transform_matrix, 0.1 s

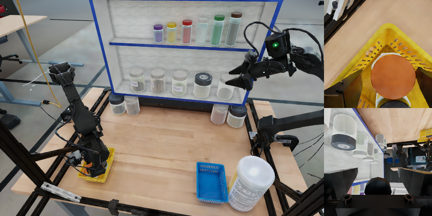R 58 -252 349, 23 83 -50, -96 27 0, 80. L -262 286 58, -22 21 -95, 71 70 0, 57. Camera -604 -89 740, 74 14 -66, 16 -99 -2
right matrix: -0.135 -0.963 0.234 0.058 -0.482 0.270 0.833 -0.252 -0.865 0.000 -0.501 0.349; gripper: 0.080
left matrix: -0.666 0.714 -0.216 -0.262 0.681 0.700 0.213 0.286 0.304 -0.005 -0.953 0.058; gripper: 0.057

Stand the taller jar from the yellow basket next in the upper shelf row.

right matrix: -0.139 -0.964 0.227 0.059 -0.494 0.267 0.827 -0.249 -0.858 0.003 -0.514 0.346
left matrix: -0.670 0.710 -0.218 -0.263 0.676 0.704 0.216 0.288 0.306 -0.003 -0.952 0.054; gripper: 0.055
